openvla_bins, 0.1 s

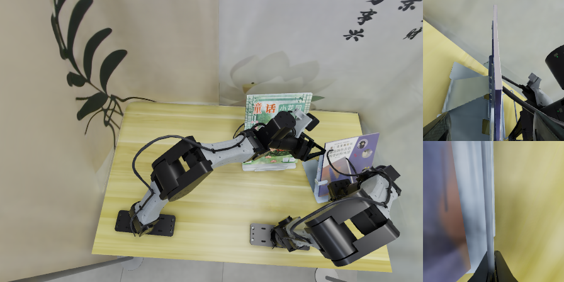R 422 208 818, -3 39 92, 19 91 -38, 3. L 333 15 749, 95 14 27, 18 46 -87, 64. Camera 863, 2 -39 -92

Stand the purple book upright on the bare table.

128 128 128 128 128 128 0 128 128 128 128 128 128 165
